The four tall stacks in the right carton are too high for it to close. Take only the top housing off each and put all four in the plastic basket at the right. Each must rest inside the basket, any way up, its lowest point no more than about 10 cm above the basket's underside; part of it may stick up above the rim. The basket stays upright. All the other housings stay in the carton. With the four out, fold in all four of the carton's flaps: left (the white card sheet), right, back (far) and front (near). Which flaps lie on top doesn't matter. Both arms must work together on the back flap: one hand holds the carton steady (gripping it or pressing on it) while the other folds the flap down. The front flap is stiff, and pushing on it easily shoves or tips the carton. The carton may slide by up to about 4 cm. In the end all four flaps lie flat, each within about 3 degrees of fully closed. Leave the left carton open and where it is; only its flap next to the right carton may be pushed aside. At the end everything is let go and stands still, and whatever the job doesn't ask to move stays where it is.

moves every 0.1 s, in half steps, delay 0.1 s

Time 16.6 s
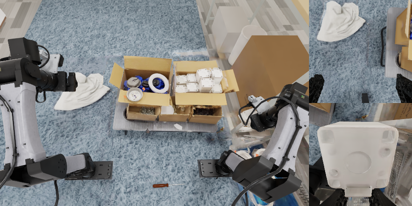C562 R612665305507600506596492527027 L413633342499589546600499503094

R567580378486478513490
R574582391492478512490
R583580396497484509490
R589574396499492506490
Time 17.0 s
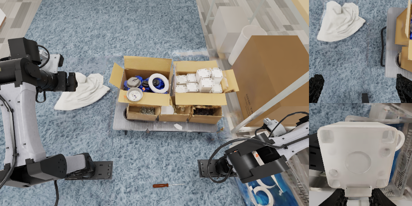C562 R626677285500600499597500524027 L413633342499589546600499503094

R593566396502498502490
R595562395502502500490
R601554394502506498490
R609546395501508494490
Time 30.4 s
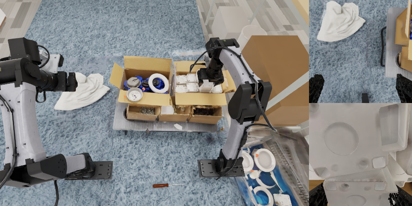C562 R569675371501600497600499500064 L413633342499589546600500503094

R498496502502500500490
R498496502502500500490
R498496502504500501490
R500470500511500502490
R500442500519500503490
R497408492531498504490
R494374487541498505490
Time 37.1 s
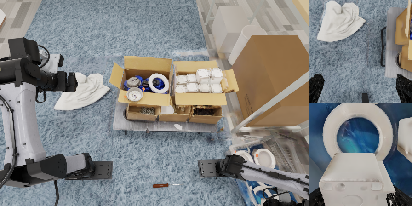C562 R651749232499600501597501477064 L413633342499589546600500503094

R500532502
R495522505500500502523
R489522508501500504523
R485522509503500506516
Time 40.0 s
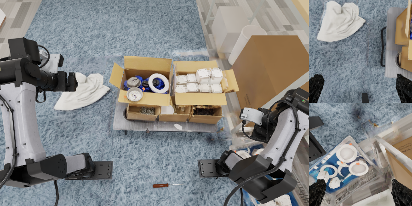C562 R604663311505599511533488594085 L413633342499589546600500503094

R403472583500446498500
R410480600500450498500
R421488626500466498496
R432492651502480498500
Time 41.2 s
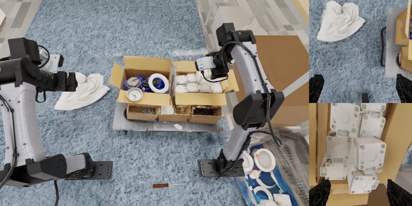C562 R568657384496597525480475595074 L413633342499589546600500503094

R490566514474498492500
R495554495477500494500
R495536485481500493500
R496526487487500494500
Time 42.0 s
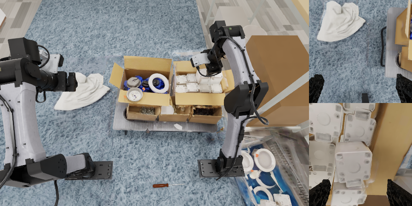C562 R567663387496598518479482596074 L413633342499589546600500503094

R495526493489500494500
R495526493489500496500
R495526493489500496500
R495526493489500494500
R495526493489500494500
R495526493489500496500
R495526493489500496500
R495526493489500494500
R495526493489500494500
R495526493489500496500
R495526493489500496500
R495526493489500496500
R495528493489500496500
R495528493489500494500
R497524492491500496500
R499520492491500496500
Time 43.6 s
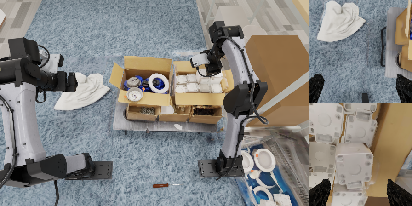C562 R567664387496599516479483596074 L413633342499589546600500503094

R499518492491500496500
R499518492491500496500
R499518494491500496500
R499518494493500495500
R499518494493500495500
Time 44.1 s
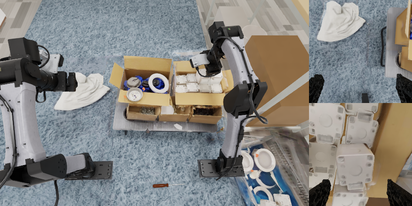C562 R567664386497599516479484596074 L413633342499589546600500503094

R499518494493500495500
R499518494493500495500
R501532496489502494500
R506546497486504490500
R506554499484504491500
R506558497482504491500
R504564497480502491500
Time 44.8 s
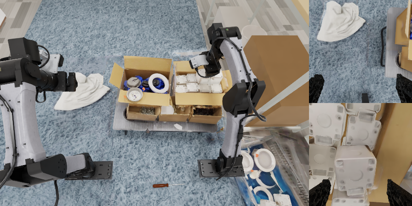C562 R567668387497599512479488597074 L413633342499589546600500503094

R503570495480502491500
R503556495482502491500
R503538493488502492500
R503524493491502494467
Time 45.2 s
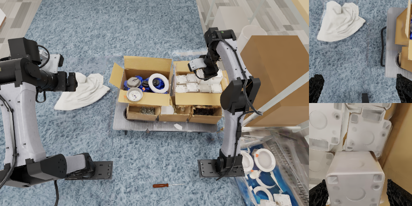C562 R567675387499600506479494598074 L413633342499589546600500503094

R501518494493502493467
R501518494493502493483
R501518494493502493488
R501516494493502493488
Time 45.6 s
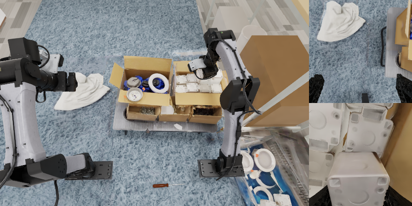C562 R567675387499600506479494598054 L413633342499589546600500503094

R501516494493502493488
R501492492499502496490
R501468492506504497490
R498432486516502499490
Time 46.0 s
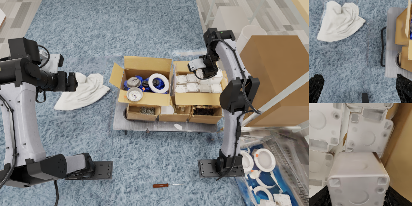C562 R567675387499600506479494598054 L413633342499589546600500503094

R493398483524500500490
R498378433525504504490
R506376387521506504490
R532418352513514504490
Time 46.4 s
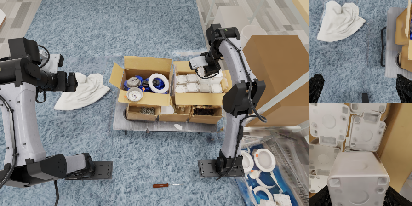C562 R567662378499599512479488597054 L413633342499589546600500503094

R549454353511520502490
R562490359506526501490
R569504367504528501490
R572506371506530501490
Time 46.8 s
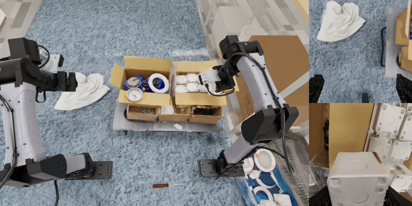C562 R575658350500599511487489599054 L413633342499589546600500503094

R569504367508528499490
R573506365506528499490
R577512362504528499490
R582520371496540501490
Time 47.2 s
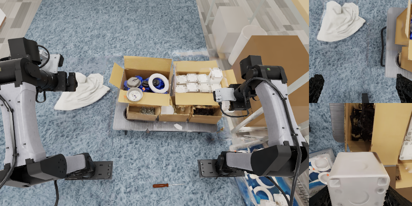C562 R588658329503599515506485599054 L413633342499589546600500503094

R579526376489550504490
R575532389485556507490
R573538397485560509490
R569546400488560510490
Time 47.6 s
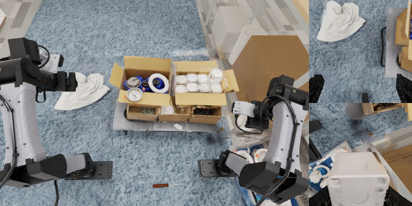C562 R604662311506599508540490591054 L413633342499589546600500503094

R566550403490560510490
R564560407494560509490
R568566415497560507490
R583574422499558504490
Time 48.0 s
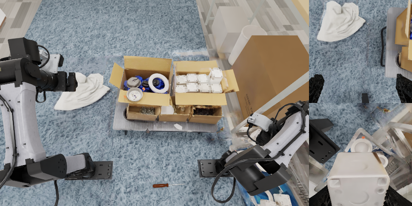C562 R615670294501600500573499568054 L413633342499589546600500503094

R598580425500556502490
R617582428502546498490
R632582429503538493490
R642580432502530489490
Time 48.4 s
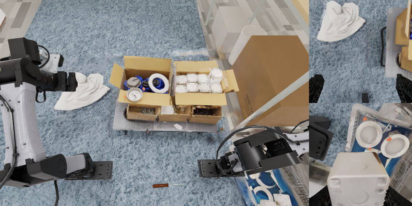C562 R630683280494600498591506541054 L413633342499589546600500503094

R650576432502528487490
R662568432501530482490
R666566431500532480490
R649568436501528484490
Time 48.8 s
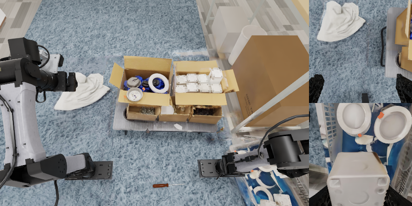C562 R652697269494600499597506524054 L413633342499589546600500503094

R630570442499524486490
R604578455500516488490
R585586462500510490490
R557560476501506492490
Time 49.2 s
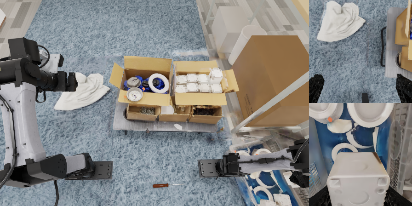C562 R668710261496600499599504516054 L413633342499589546600500503094

R538530485501504492490
R525502491501502492490
R519496494501502492490
R515498495501502494490
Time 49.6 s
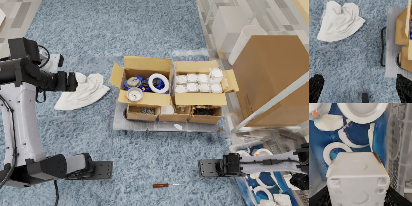C562 R671714260497600499599503515054 L413633342499589546600500503094

R511498496
R509498496
R509498496
R509498496
R509498496
R509498496
R509498496
R508498499
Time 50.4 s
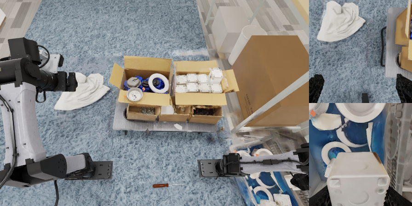C562 R672714259498600499599502514054 L413633342499589546600500503094

R506498501
R504500501
R504500501
R504500501
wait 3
R502550502
R502600502
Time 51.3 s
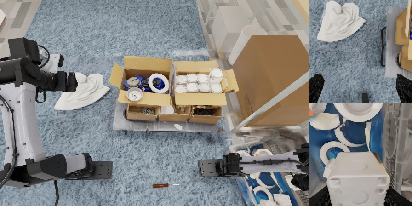C562 R673714259500600499599500514054 L413633342499589546600500503094

R498646502
R487670504
R491660504
R500644502
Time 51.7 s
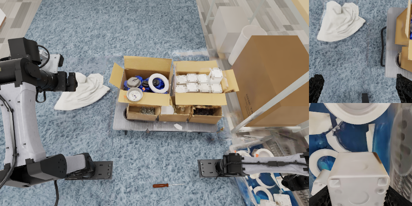C562 R672738259497600500599503514054 L413633342499589546600500503094

R503608504499500494490
R501580504
R501544504
R499522504
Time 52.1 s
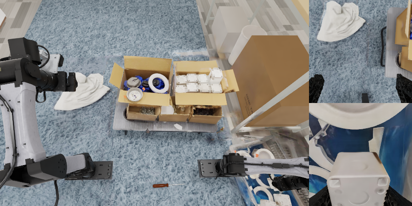C562 R673752259499600499599501514054 L413633342499589546600500503094

R495512505500500500521
R491510506500500502521
R487510504501500504515
R485510505
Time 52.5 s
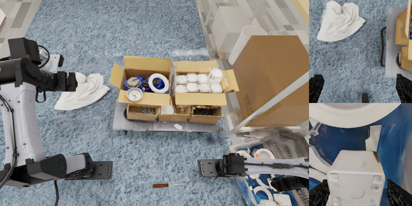C562 R674752259501600499599499515073 L413633342499589546600500503094

R485510505
R485510507
R485456507
R485400507
R485348507
R481314508
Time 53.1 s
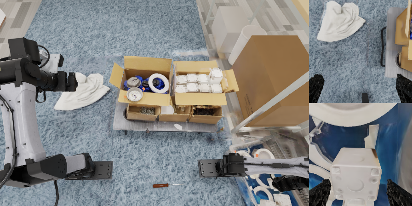C562 R675746258502600499599498514073 L413633342499589546600500503094

R454318516501500508500
R427332525503500516500
R394354542503496518500
R368368554504494520500
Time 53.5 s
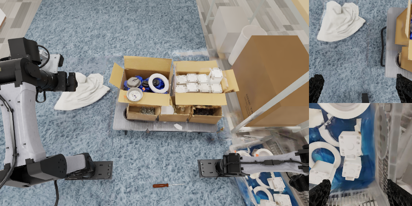C562 R675714259508600498599492514073 L413633342499589546600500503094

R341392574504490520500
R328410582502490522500
R324422581502490520500
R327424576501492518500
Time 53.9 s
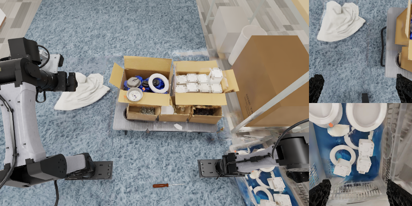C562 R656695271507600500597493522073 L413633342499589546600500503094

R328424572499494518500
R328426572499494518500
R331428575499494518500
R330432573499496518500
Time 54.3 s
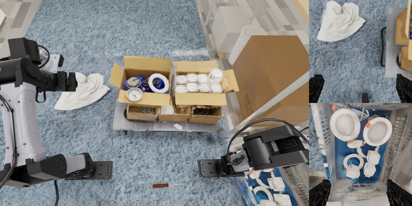C562 R639682283510600502595490529073 L413633342499589546600500503094

R337432578499498518500
R350430580499500516500
R361428584500504512500
R367432583504510509500
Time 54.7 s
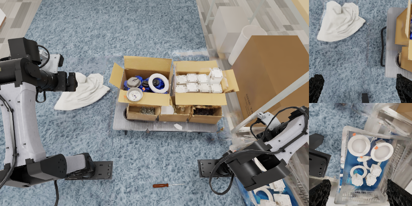C562 R616668303507600506590491542073 L413633342499589546600500503094

R366446581506516511500
R373456582508522511500
R396470600508532511500
R420480618506540511500
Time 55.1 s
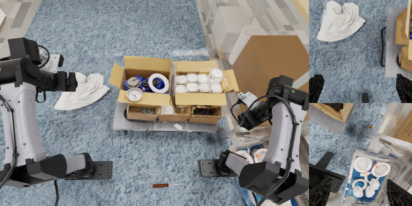C562 R595660320503599513588491546073 L413633342499589546600500503094

R452490639506548509500
R469492654509550506500
R482492668513550506500
R484490672515548505500
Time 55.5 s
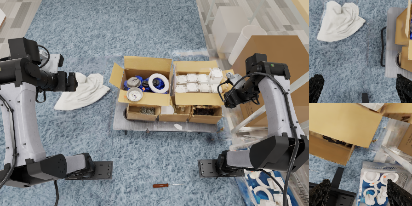C562 R588659343501599512596496528073 L413633342499589546600500503094

R486492671515544505500
R484492670513542506500
R483502655509538504500
R483512639503534506500
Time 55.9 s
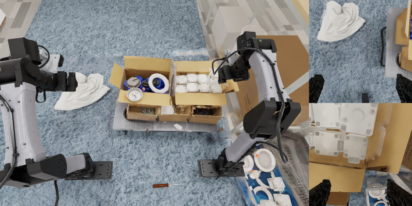C562 R587658374501598520600498509073 L413633342499589546600500503094

R488532590492524503500
R490548548482516501500
R493548505480510500500
R492538491482504499500
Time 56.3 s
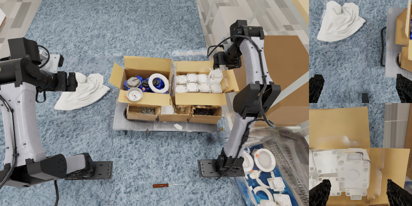C562 R586663389500598518600500499073 L413633342499589546600500503094

R491522485486502499500
R492514487489502498500
R492514489491502497500
R492512489491500497500
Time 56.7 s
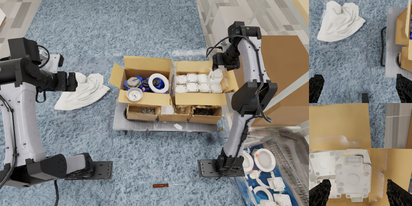C562 R586664388500599516600500498073 L413633342499589546600500503094

R492512489491500497500
R494512489493500497500
R492512491493500497500
R492512491493500497500
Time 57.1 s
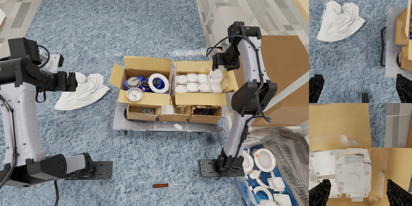C562 R586664388500599516600500498073 L413633342499589546600500503094

R492512491493500497500
R492512491493500497500
R494512491493500497500
R494512491493500497500
R498512490493500497500
R503512491494502499500
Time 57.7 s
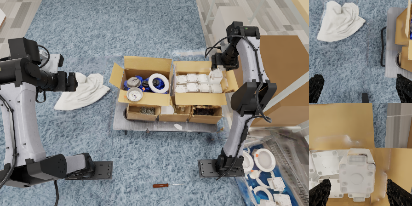C562 R585664388500599516600500499073 L413633342499589546600500503094

R503512491494502499500
R503512491494500499500
R503512491493500497500
R503512491493500497500
R503510491493500497500
R503510491494500499500
R503512491494500499500
R503510493
R503510493493500497500
R503510493493500497500
R503510493
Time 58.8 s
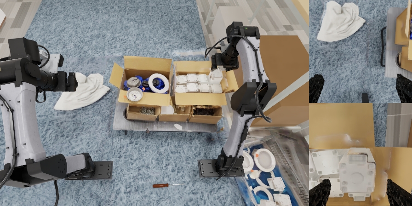C562 R585665387500599514600500498073 L413633342499589546600500503094

R503506495
R503504495
R501504496
R498514490493502497500
R493524483489502496500
R493534485487502496500
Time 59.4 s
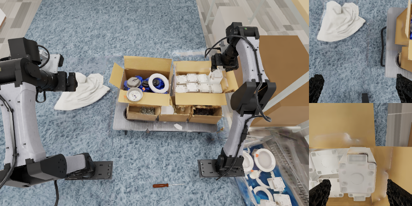C562 R584666387500599513600501498073 L413633342499589546600500503094

R498538486485502497500
R503548493485502497500
R508564497481502497500
R507556495483500497500
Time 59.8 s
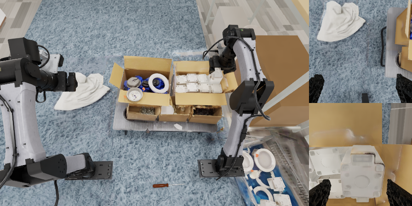C562 R583671386499600508600501498073 L413633342499589546600500503094

R507540495487500496500
R507518493493500497467
R507510493495500497467
R507510493495500497482
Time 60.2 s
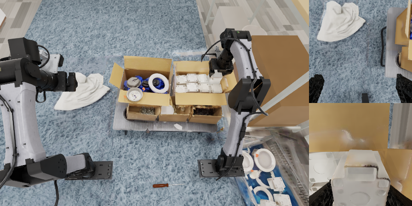C562 R583674386499600504600501498053 L413633342499589546600500503094

R505510493495500497488
R505510493495500497488
R507510493495500497488
R507486493501500496490
R506460491509500496490
R506426487518500497490
R505392483528500495490
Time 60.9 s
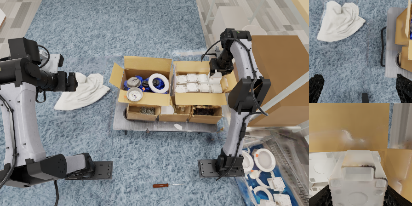C562 R583674386499600505600501498053 L413633342499589546600500503094

R506378434526498495490
R508384385520494496490
R515426347511484496490
R522460343509472492490
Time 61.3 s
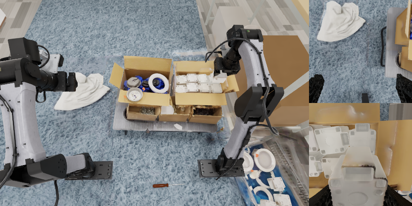C562 R583659370500599511600500500053 L413633342499589546600500503094

R527488347508464490490
R533498358508460490490
R534500360510456490490 L557506510503502493495
R536498359510454488490 L611510520506504489495
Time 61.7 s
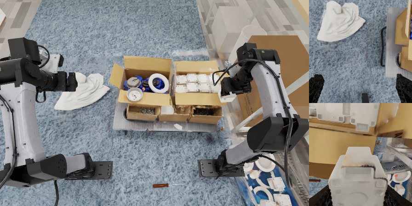C562 R586659342500600509599499515053 L414633343500589546600499503092

R547506357506456489490 L656514529509504484493
R559512357502460489490 L658508532515496483495
R583524363492470491490 L651504538519486480492
R591534366485476495490 L648502542521484480495
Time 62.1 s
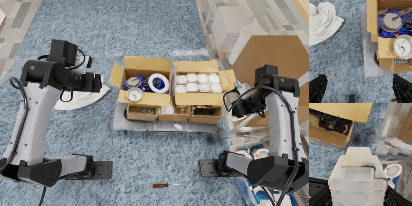C562 R596660320504599512596493526053 L444637345512588545599491490083

R596548371482478499490 L649502548520482478493
R593558375482478501490 L652508556518482478495
R586570381487478504490 L657516561516484479492
R586576393492478503490 L659514561518486478495
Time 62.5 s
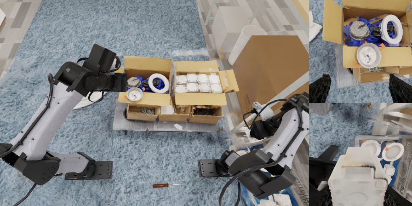C562 R613668298501600502598499521053 L470640348521584550598483489074

R589584398496482501490 L662504562520486476492
R596590401498488498490 L666492561524488473495
R600590399501496492490 L670484565525490471492
R603590396500502490490 L672488564525490469494
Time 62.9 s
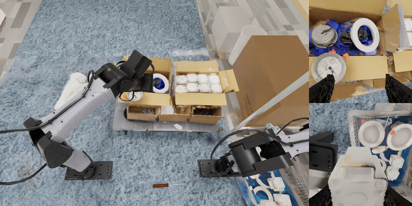C562 R626682280494600500599506515053 L496645354527580553596476487064

R602592392500508488490 L650492562522490474500
R602594392498514488490 L628496558519490480500
R592592400498512486490 L602498557516490485500
R585588409496508487490 L592500557514490489500
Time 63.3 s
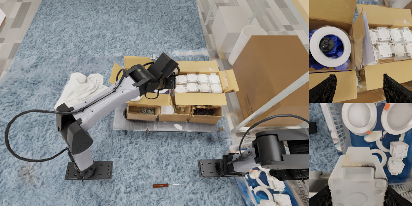C562 R639698264493600502600507502053 L518648360534575557594468486061

R576586425495500485490 L583510556511492492500
R568588437495496485490 L581518554509492494500
R553556458495492485490 L556514539508494497500
R538526473496492487490 L531506523506494499500
